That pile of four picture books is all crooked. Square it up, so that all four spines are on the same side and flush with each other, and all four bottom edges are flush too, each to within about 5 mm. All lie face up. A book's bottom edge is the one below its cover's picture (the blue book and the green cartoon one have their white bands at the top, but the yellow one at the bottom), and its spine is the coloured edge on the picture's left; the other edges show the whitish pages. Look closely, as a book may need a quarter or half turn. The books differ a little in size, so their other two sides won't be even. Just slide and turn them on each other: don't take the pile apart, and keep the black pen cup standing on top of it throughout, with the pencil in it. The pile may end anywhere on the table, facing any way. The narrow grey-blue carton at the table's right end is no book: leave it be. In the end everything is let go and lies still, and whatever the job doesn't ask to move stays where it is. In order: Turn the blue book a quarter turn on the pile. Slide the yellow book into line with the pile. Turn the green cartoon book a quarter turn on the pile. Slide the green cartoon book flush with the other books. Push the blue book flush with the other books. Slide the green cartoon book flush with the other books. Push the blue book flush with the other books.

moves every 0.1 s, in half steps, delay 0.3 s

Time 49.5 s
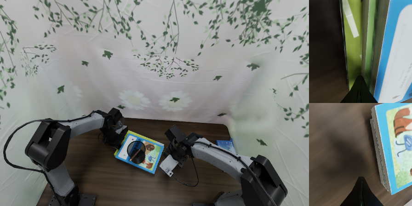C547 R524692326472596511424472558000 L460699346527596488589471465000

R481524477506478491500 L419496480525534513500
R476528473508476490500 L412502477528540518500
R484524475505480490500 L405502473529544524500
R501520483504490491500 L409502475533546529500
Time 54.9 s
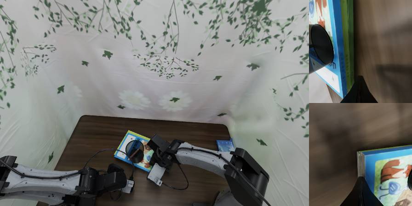C547 R510696320473596509413472540000 L468697316528576559474565429000

R563512491497512514500 L563494522
R557512493494514513500 L552490512497504495500
R552508496494516513500 L541486505497504492500
R541502498492516514500 L533482500496504490500
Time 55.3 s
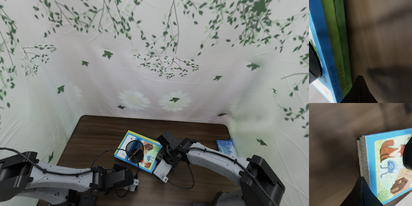C547 R515692323463592513420462546000 L471702319521577560470563429000

R535500499492518514500 L532482501498504489500
R524500501491520515500 L532482501498502489500
R520498502489522516500 L532482501498502489500
R514500500487522517500 L526486500497502492500
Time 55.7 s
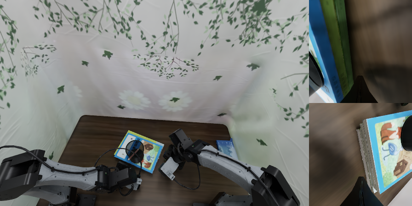C547 R521689326455588517429453553000 L473703320520578559468563429000

R512502500486522518500 L515492498
R510512494486516511500 L508498502
R512520485486512504500 L506500506
R513524483489508497500 L505500511
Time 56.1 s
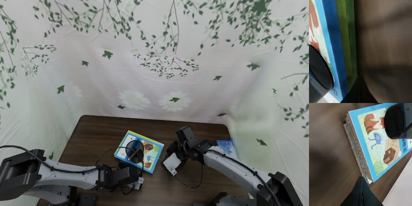C547 R522685329447582522440445559000 L476701321524577559470563429000

R515524483491506496500 L507498515
R516524485492504495500 L508498516
R516524485492504495500 L508498516
R512520490493504497500 L505498511
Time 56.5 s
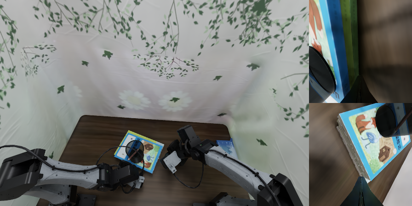C547 R521683330444580522446444562000 L477701322524578558471563428000

R507512493 L506496513
R505506497 L509494518
R503502498 L507492519
L508490516
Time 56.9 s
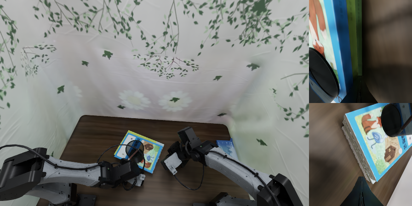C547 R523686328445581521446446565000 L478702323524579557470562428000

L506488513506500498500
L506488513505498497500
L506488513505498497500
L505488511505498497500
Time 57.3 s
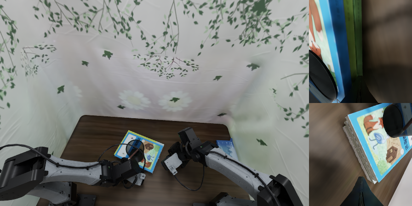C547 R523686328445581521446447565000 L478702324524579556468561427000

L504488510506498498500
L504490510506498498500
L504490510505498497500
L503492508
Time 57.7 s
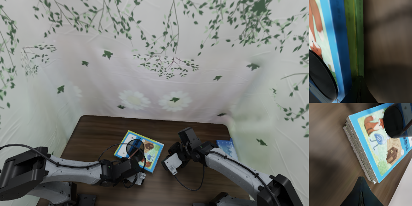C547 R523686328445581521446447565000 L478702325525579556468561427000

L500494504
L499496503
hold
hold
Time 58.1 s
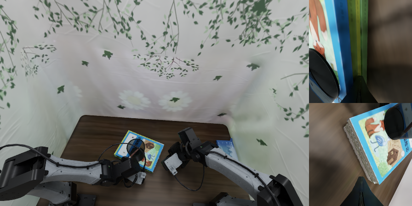C547 R523686328445581521446447565000 L479701326525578557469562428000

hold
R507498507489506509500 L505490482503506501500
R511494514478514518500 L512480466506514501500
R517486527469516526500 L517476449501510502500
R515480535464514530500 L519482436495502503500
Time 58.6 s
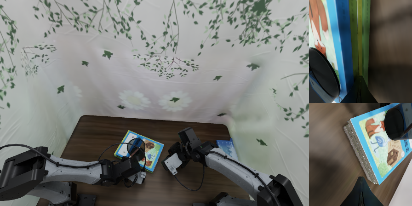C547 R524686328445581521447447566000 L479701326525578558470563428000

R507466548469512534537 L521490440489494502500
R496458550476508534537 L520496449489490502500
R493460542481504531520 L515504460488488503500
R488468529491500523500 L504512469489490505500
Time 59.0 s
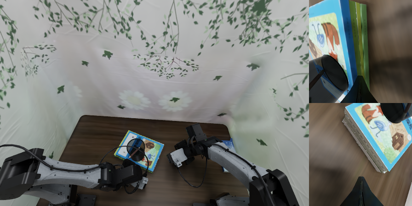C547 R530687332441580514461457581008 L483695320527576559465565432000

R487474525493498519540 L500514469490492504500
R487478520493498516540 L496516467492494505500
R491480523493500516540 L495516465492496505500
R489480521493500516522 L494516468492496505500
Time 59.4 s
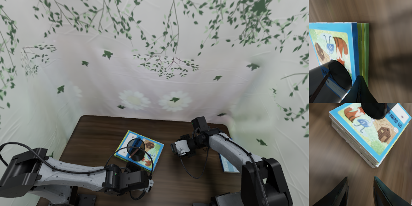C547 R532684336434574509471463588047 L487692316525577559469564430000

R489480521492500514510 L492516469491496508500
R489482521494500513500 L494516468491498508500
R489482521494500513500 L495516470493498507500
R490484518497500511500 L491520475493498507500
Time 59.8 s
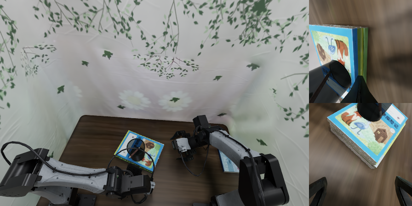C547 R532683337430571506474467591097 L488690313524577559471564429000

R489484516499500510500 L489522479493498507500
R489486516501498509500 L487524482494500509500
R491486515502498506500 L487524482492500510500
R491488515502498506500 L487524482492502510500
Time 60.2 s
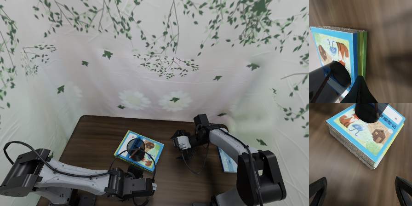C547 R532683338428569504476469592097 L489689311523577559472564428000

R493490511 L487524482492502510500
R494494506 L488522484493502507500
R498496504 L491518486493502504500
L492516491495502503500
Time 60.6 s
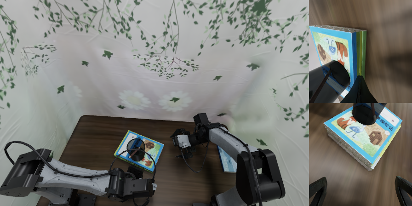C547 R531681340427568504476469592097 L489690311522577560472563428000

L491514494
L491512496
L490510499
L491508501
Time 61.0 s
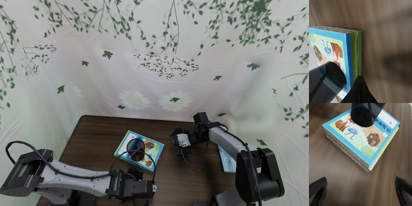C547 R531681340426567504477468592097 L489691309522579558471562427000

L494504502
hold
hold
hold
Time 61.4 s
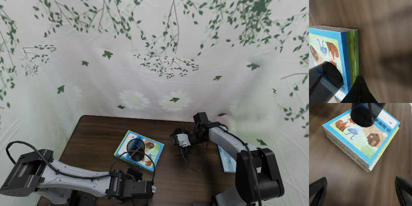C547 R531681340426567504477468592097 L488692309521580557470560426000

hold
L508508516500500504500
L513516532501500509500
L515516531501500509500
L522508531500500507500
L530500529499502503500
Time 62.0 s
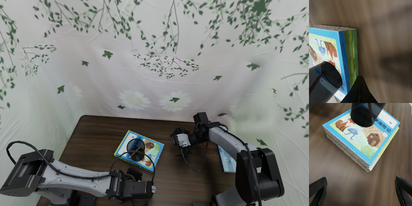C547 R531681340426567504476468592097 L487693310519580557469560426000

L535498530
L533494526500502500500
L528490518
L526486512
